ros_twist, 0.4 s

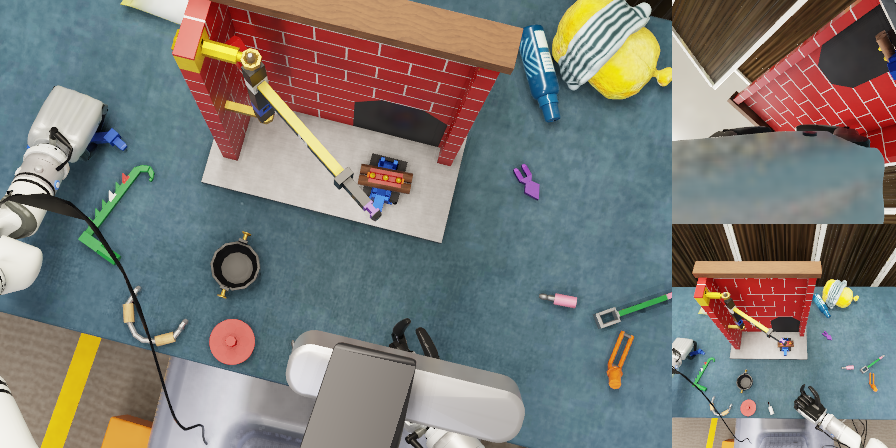R 296 -104 114, 88 9 47, 31 64 -70, 23, tips -13 77 128, -11 123 133, -17 90 80, -35 89 75, -54 94 72. L 484 428 10, -1 -25 -97, 100 -4 0, 15, tips 20 76 128, 23 115 133, 24 86 78, 40 87 71, 58 93 65. Camera 195 -17 1360, 17 4 -98, 21 -98 0

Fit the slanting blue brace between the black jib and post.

right_twist: {linear: {x: 0.000, y: 0.000, z: 0.000}, angular: {x: 0.00, y: 0.00, z: 0.00}}
right_gripper: {position: 0.028}
right_thumb: {thumb_x: 0.000, thumb_y: 0.000, thumb_z: 0.000}
right_index: {index_x: 0.000, index_y: 0.000, index_z: 0.000}
right_middle: {middle_x: 0.000, middle_y: 0.000, middle_z: 0.000}
right_ring: {ring_x: 0.000, ring_y: 0.000, ring_z: 0.000}
right_little: {little_x: 0.000, little_y: 0.000, little_z: 0.000}
left_twist: {linear: {x: -0.002, y: -0.001, z: 0.021}, angular: {x: 0.00, y: 0.00, z: 0.00}}
left_gripper: {position: 0.000}
left_thumb: {thumb_x: 0.000, thumb_y: 0.000, thumb_z: 0.000}
left_index: {index_x: 0.000, index_y: 0.000, index_z: 0.000}
left_middle: {middle_x: 0.000, middle_y: 0.000, middle_z: 0.000}
left_ring: {ring_x: 0.000, ring_y: 0.000, ring_z: 0.000}
left_little: {little_x: 0.000, little_y: 0.000, little_z: 0.000}
